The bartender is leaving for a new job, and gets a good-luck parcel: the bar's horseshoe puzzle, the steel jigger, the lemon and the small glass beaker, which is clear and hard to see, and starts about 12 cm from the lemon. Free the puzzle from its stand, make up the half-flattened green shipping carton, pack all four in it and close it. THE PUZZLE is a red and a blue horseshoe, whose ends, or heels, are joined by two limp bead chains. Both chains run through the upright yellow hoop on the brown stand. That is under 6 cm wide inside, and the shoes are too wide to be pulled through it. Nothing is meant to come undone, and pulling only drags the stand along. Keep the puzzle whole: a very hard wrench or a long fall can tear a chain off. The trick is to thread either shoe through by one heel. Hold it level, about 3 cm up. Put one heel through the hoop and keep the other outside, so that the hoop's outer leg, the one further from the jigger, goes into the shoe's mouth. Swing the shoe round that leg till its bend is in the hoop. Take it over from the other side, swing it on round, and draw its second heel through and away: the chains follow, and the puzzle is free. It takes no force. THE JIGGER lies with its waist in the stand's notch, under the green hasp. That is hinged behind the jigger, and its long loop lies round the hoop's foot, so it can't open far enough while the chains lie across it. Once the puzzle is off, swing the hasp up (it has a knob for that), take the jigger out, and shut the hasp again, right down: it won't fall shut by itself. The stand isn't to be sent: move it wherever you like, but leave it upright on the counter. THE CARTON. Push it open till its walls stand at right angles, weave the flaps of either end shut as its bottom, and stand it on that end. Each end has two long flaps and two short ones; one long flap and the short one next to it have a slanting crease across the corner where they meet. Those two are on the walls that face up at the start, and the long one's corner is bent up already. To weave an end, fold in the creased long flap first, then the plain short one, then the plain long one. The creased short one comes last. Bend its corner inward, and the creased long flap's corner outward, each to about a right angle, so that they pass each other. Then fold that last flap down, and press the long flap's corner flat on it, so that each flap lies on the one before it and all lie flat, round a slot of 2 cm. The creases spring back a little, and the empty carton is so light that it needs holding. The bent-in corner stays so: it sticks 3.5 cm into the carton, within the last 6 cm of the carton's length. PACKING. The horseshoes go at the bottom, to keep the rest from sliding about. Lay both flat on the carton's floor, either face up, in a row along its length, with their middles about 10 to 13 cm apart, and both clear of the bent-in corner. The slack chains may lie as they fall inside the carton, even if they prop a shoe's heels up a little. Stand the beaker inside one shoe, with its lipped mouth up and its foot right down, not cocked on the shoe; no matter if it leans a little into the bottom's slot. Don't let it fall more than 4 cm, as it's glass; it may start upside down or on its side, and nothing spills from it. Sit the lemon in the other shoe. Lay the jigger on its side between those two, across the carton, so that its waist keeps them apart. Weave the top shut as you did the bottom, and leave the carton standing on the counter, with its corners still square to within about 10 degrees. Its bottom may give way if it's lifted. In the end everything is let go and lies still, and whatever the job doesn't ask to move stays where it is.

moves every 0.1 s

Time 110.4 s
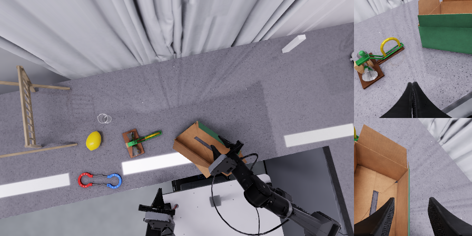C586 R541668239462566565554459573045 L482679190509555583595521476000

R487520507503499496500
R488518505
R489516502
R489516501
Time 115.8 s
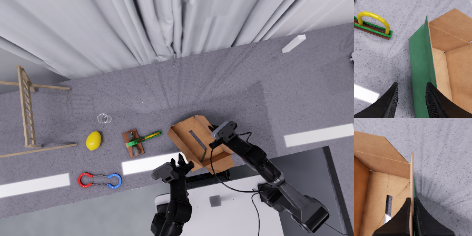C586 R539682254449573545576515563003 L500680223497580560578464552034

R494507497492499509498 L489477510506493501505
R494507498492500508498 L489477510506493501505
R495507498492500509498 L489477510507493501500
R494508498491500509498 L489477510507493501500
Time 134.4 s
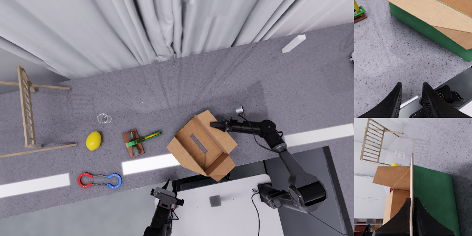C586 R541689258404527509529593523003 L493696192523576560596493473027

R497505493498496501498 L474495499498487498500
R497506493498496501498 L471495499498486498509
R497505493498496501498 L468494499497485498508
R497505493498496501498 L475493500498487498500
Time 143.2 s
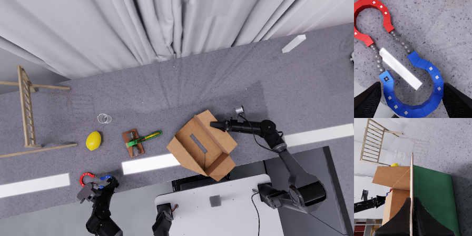C586 R541689258404527509529593523003 L415703186474594523562498578076

R497506493498496501498 L472438501505500510490
R497506493498496501498 L476436501507500514490
R497506493497496501498 L478434501508499517490
R497506493497496501498 L488436502510501517490
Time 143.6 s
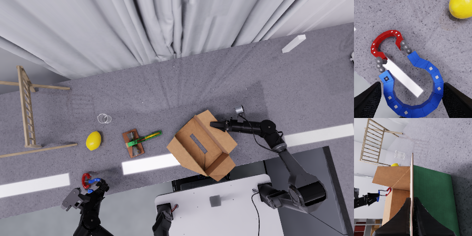C586 R541689258404527509529593523003 L409690187468591527562499578076

R497506493498496501498 L497435503511503518490
R497506493498496501498 L512438504512507516490
R497506493497496501498 L522441507513510515490
R497506493497496501498 L531446509513512513490
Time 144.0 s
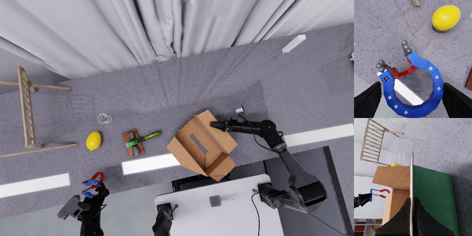C586 R541689258404527509529593523003 L414678188463585538568497573076

R497506493498496501498 L535453510512513511490
R497506493498496501498 L531462509510511510490
R497506493498496501498 L531465509510511509490
R497506493498496501498 L534465510511512508490
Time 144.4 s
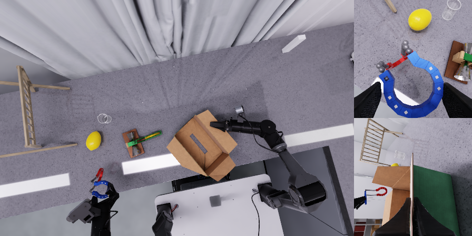C586 R541689258404527509529593523003 L426672191466581548577495563076

R497506493498496501498 L531465509511511508490
R497506493498496501498 L533465510511512508490
R497506493498496501498 L535465511512512508490
R497506493498496501498 L532466510511511507490
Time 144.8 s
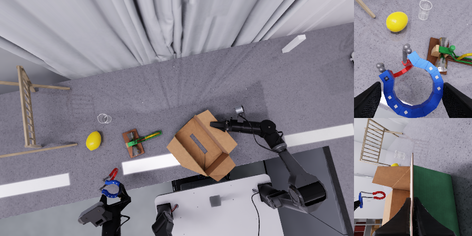C586 R541689258404527509529593523003 L438667193472577557585492552076

R497506493497496501498 L533466511512511507490
R497506493497496501498 L535466511512512507490
R497506493498496501498 L532467511512511506490
R497506493498496501498 L533467511512511505490
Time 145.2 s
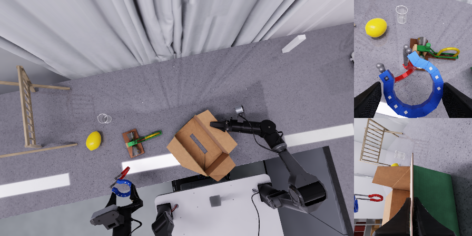C586 R541689258404527509529593523003 L450663195479573565592492539076

R497506493497496501498 L535467512513511505490
R497506493498496501498 L532468511513510504490
R497506493498496501498 L532468512513510504490
R497506493497496501498 L532467514512510505490
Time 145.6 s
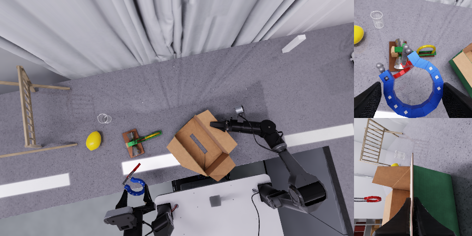C586 R541689258404527509529593523003 L463660198490570571597490523076

R497506493498496501498 L526468514512508505490
R497506493498496501498 L525466516513508505490
R497506493498496501498 L528463519515509505490
R497506493497496501498 L523462519515507504490
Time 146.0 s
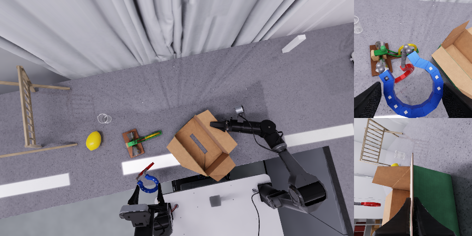C586 R541689258404527509529593523003 L475658200499569572599492509076

R497506493497496501498 L523462522515507503490
R497506493497496501498 L525463527514509503490
R497506493498496501498 L521466526513507503490
R497506493498496501498 L522467529512508503490
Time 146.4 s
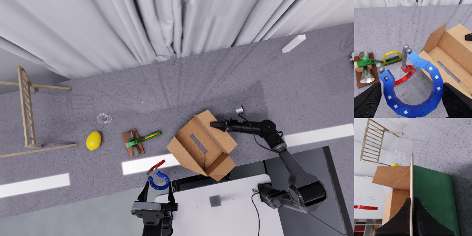C586 R541689258404527509529593523003 L485656205507567574600493497076

R497506493497496501498 L524470534511509502490
R497506493498496501498 L520469530512507502490
R497506493497496501498 L522469532512508502490
R497506493497496501498 L525469535511510502490
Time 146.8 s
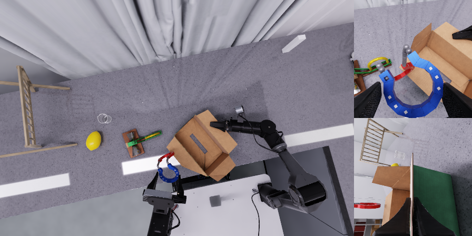C586 R541689258404527509529593523003 L493656212514569571599493486076

R497506493498496501498 L520469532512508502490
R497506493498496501498 L523470533512509502490
R497506493497496501498 L528469534511511501490
R497506493497496501498 L523468530512509500490
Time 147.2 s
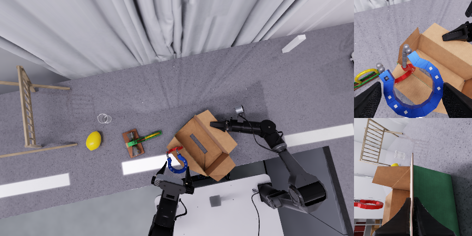C586 R541689258404527509529593523003 L501656220520571568597496475076

R497506493498496501498 L524469529512509499490
R497506493498496501498 L525469529511508499490
R497506493497496501498 L518467523512505498490
R497506493497496501498 L517467521512504498490
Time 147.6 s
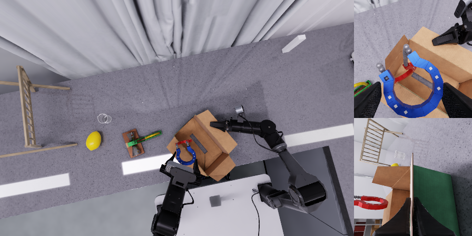C586 R541689258404527509529593523003 L509657227526572564594496467076

R497506493498496501498 L516467520512503498490
R497506493498496501498 L513466517513502498490
R497506493497496501498 L511466515513501497490
R497506493497496501498 L509465514513500497490
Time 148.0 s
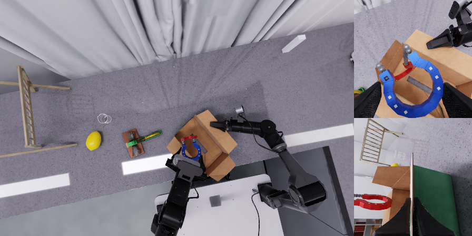C586 R541689258404527509529593523003 L514658231528573563593496463076

R497506493497496501498 L508463515513499497490
R497506493497496501498 L505463513514499497490
R497506493498496501498 L503464511514498497490
R497506493497496501498 L503464511513498497490
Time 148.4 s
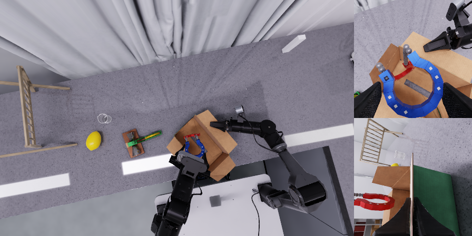C586 R541689258404527509529593523003 L517659233529573562593495463076

R497506493497496501498 L503462512514498497490
R497506493497496501498 L503461512514499497490
R497506493497496501498 L503462512514499497490
R497506493498496501498 L501462510514499497490
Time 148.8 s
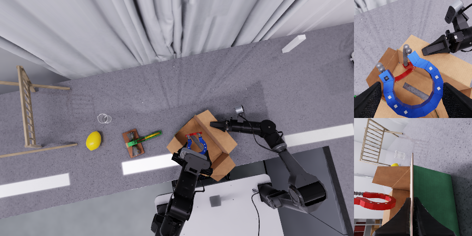C586 R541689258404527509529593523003 L519659235529573562592495462076

R497506493498496501498 L499462507514498497490
R497506493497496501498 L497462506514498497490
R497506493497496501498 L497461506514498496490
R497506493497496501498 L497461506514498496490
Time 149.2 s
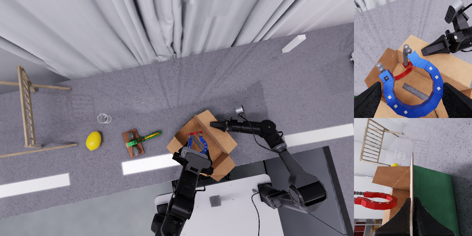C586 R541689258404527509529593523003 L519658236529573562593496462076

R497506493497496501498 L497461506514498497490
R497506493497496501498 L497466504512499497490
R497506493497496501498 L497476501509499498490
R497506493498496501498 L497485499506500499490
